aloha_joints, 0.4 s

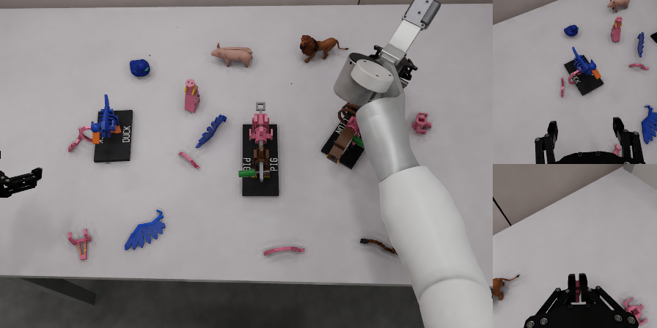R joints 57 5 -30 -43 58 25 -58, 701 -315 132, 67 -50 -55, -60 -80 0, 5. L joints 25 65 -39 -113 -54 60 -26, 451 360 209, 66 -30 -69, -42 -91 0, 72. Camera 156 -5 848, 41 0 -91, -3 -100 -1
[0.437, 1.128, -0.673, -1.964, -0.939, 1.039, -0.449, 1.00, 0.996, 0.089, -0.528, -0.745, 1.012, 0.435, -1.007, 0.07]

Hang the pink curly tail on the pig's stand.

[0.438, 1.128, -0.673, -1.964, -0.939, 1.039, -0.449, 1.00, 1.119, -0.051, -0.556, -0.534, 0.989, 0.372, -0.983, 0.00]
